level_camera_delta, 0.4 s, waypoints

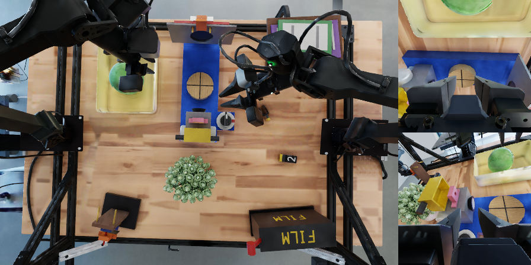R 57 566 104, -81 54 -24, -9 29 95, 24. L -138 566 194, 34 93 -9, 6 7 100, 24. Camera 737, -2 100 3, 100 2 0

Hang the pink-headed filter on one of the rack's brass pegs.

R500502501500500500501 L530492460502497506499
